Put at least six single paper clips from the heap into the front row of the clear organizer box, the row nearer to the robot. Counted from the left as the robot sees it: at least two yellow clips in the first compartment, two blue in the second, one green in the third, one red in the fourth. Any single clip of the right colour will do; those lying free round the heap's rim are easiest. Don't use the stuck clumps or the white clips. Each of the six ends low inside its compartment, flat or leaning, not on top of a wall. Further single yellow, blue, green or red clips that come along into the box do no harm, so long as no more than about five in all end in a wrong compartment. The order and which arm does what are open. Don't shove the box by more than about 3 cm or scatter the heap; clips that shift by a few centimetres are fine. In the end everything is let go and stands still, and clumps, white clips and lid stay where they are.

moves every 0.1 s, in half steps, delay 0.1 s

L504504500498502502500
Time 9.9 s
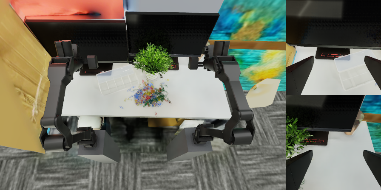C562 R580656386499567574600498503086 L422651381495563578600501506087

L512514501496508506500
L524528501489518513500
L536542500485528519500
L548554497481538523500
L557566491476546529500
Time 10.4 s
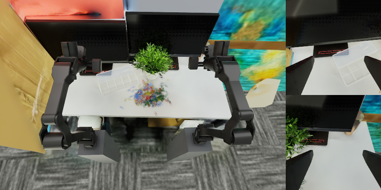C562 R580656386499567574600498503086 L429659381500570572599512488087

L565572486474552533500
L569578478474560535500
L574582470474566535500
L574584462472572536500
L571582454472576536500
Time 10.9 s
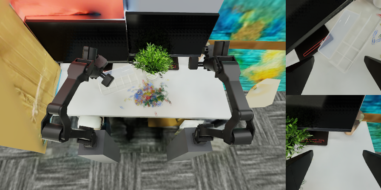C562 R580656386499567574600498503086 L446678375510586550571529436087

L565580446474578535500
L562576439474580533500
L554574435474578531500
L546568435476576529500
L540560434479574525500
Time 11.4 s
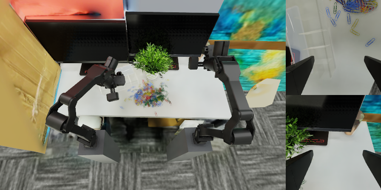C562 R580656386499567574600498503086 L461697360509597521505520402087

L530550438479568521500
L521544441481560517500
L515536449483552515500
L512528459487544511500
L508518470490532507500
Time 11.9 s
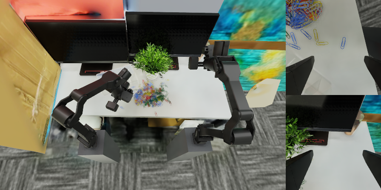C562 R580656386499567574600498503086 L467707346501600502454502411087

L505510484494518504500
L502504494498506502500
hold
hold
hold
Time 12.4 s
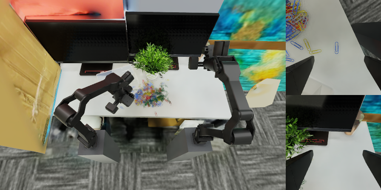C562 R580656386499567574600498503086 L467708344499600499448499415087

hold
L500510500500500500460
L500520502500500500460
L500526502500502500460
L500526502500502500467
L500526502500500500489
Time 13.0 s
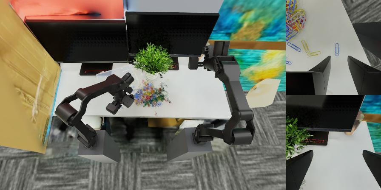C562 R580656386499567574600498503086 L467713344499600499447498415021

L498526500
L500526500500500500505
L500526502
L500516500
L500514500
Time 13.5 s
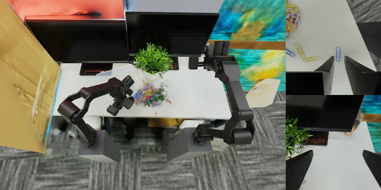C562 R580656386499567574600498503086 L467719344499600499448498415017

L500518500
L500516500
L498512500
L500510500
L500510500
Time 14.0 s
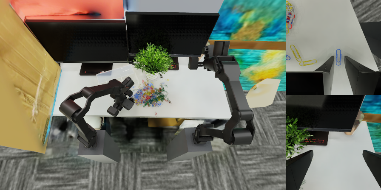C562 R580656386499567574600498503086 L467722344499600499448498415017

L500508500
L500504500500502500490
L500502500500502500490
hold
hold
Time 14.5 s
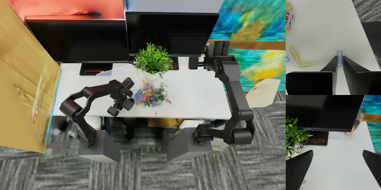C562 R580656386499567574600498503086 L467723345499600499447499415007

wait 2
L498496500
L498490498
L500482500
L502474502
L500472502
L500472502
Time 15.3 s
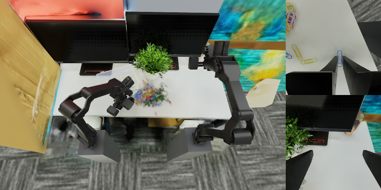C562 R580656386499567574600498503086 L467719344499600499447498415007

L500482502
L500492502
hold
hold
L499494510500492500500
L496484538500472498500
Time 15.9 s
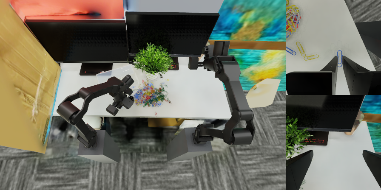C562 R580656386499567574600498503086 L467716345499600499447498415007

L486472571500448500500
L470464598502428500500
L455460612500418500500
L441462611500416500500
L436466598500422500500
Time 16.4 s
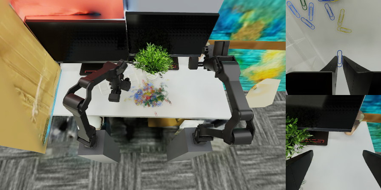C562 R580656386499567574600498503086 L458708368499600499505499400007

L444474573500436500500
L461484546500458500500
L485494517500484500500
hold
hold
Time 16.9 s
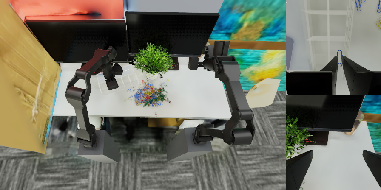C562 R580656386499567574600498503086 L450704378499600499536499407007

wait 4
L498514498
L496524500
L496526500
L498524502
L500522502
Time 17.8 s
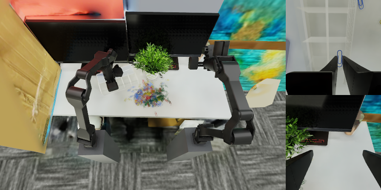C562 R580656386499567574600498503086 L449709378499600499536499407007

L500524500
L500524500
L500524500
L500524500
L500518500
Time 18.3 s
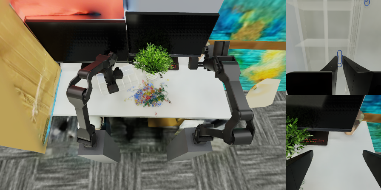C562 R580656386499567574600498503086 L449715378499600499536499407007

L500512500
L500504500500500500511
L500502500500500500511
L500502500500500500506
hold
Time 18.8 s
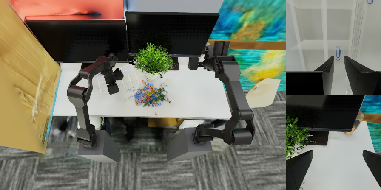C562 R580656386499567574600498503086 L449717378499600499536499407017

hold
hold
L500488500
L500478500
L500472500
L500470500
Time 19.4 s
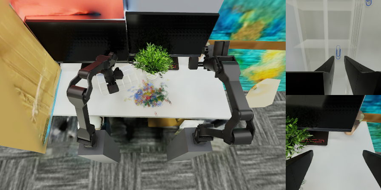C562 R580656386499567574600498503086 L449713378499600498536499407017

L500470502
L500472502
L500472500
L500472500
L500470500
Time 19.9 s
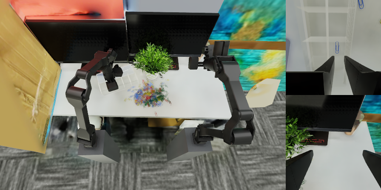C562 R580656386499567574600498503086 L449706378499600498536499407017

L500470500
L500482502
L500494500
hold
hold
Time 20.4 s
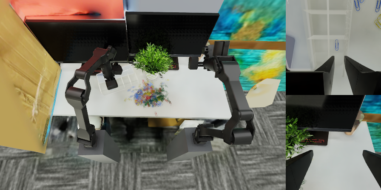C562 R580656386499567574600498503086 L449703378499600499536499407017

L520506495
L571522482
L627538459
L650546439
L636544430
L589530447
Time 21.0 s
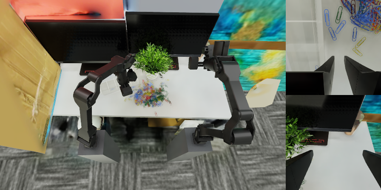C562 R580656386499567574600498503086 L477711367499600499535499406017

L535512476
L504504494
hold
hold
hold
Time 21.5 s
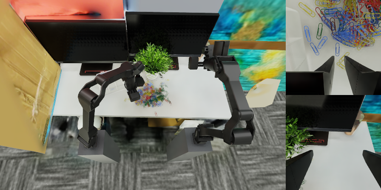C562 R580656386499567574600498503086 L481713364499600499536499407017

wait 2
L500510502
L500522502500502500500
L500530502
L500528502
L500516500
L500516500
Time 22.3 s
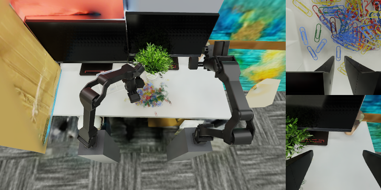C562 R580656386499567574600498503086 L482718365499600499535499406017

L500518500
L500518498
L500514500
L500512500
L500510500
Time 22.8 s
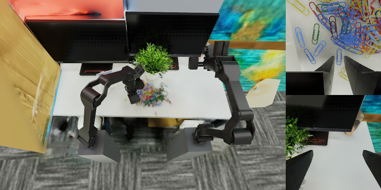C562 R580656386499567574600498503086 L481722365499600499535499406017

L500508500
L500504500500502500491
L500502500500502500491
hold
hold
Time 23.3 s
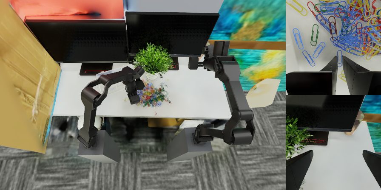C562 R580656386499567574600498503086 L482723365499600499534499406007

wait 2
L498496500
L498490500
L502482500
L502476502
L502474502
L500474502
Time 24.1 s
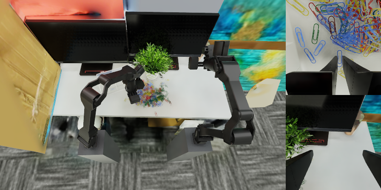C562 R580656386499567574600498503086 L482719365499600499534499406007

L500476500
L502474500
L500482502
L500492500
hold
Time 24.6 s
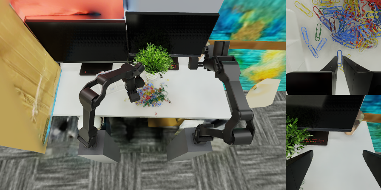C562 R580656386499567574600498503086 L482716365499600499534499406007

hold
L483490513
L440468541
L386446566
L356432570
L357438552
